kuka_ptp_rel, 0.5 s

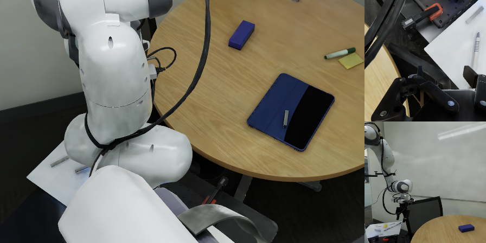R joints 21 1 22 -155 -2 136 -4, 229 206 87, -24 -25 -94, -74 68 0, 73. Camera -333 -362 1120, 48 34 -81, 57 -82 0

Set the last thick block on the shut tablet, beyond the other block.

PTP_REL {A1 5.03, A2 -1.09, A3 4.85, A4 -2.15, A5 3.62, A6 1.28, A7 2.92}
GRIP(73.7)
